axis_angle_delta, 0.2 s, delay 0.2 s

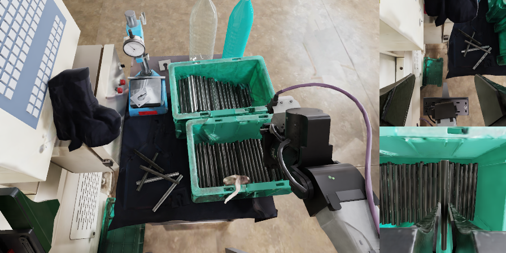R 293 -222 164, 65 -1 -76, 4 -100 6, 10. L 155 234 369, 81 -1 -59, -1 -100 0, 87. Camera 107 -10 706, 43 -2 -90, -5 -100 0

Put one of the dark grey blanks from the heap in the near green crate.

right position: 1.2 -1.3 -3.6; rotation: 0.85 0.53 -0.05 3.0; gripper: 0.0
left position: 0.0 0.0 0.0; gripper: 8.7
